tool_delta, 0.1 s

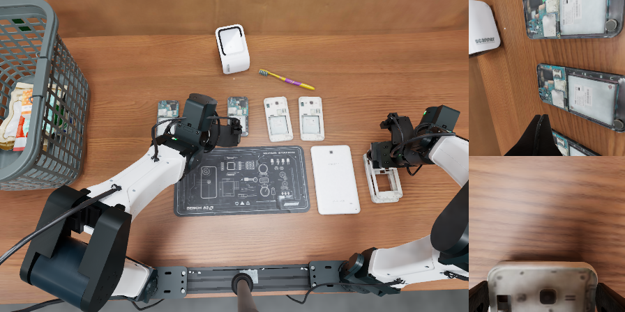R 411 752 254, -1 96 28, 100 0 6, 69. L -70 682 332, 13 73 67, -7 68 -73, 0. Camera 783, 0 95 32, 100 0 0

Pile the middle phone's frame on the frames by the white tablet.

R489493505502497502489 L500500500500500500500
